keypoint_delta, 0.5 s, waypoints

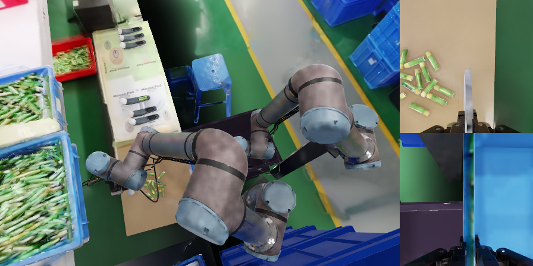R 147 1217 302, -4 100 -1, -96 -5 -29, 12. L -337 1049 189, 0 100 0, -96 0 -29, 10. Camera 1147, 0 93 37, 100 0 0

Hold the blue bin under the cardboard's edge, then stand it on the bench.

R499497499487500497510501504 L500500500510500502491500496
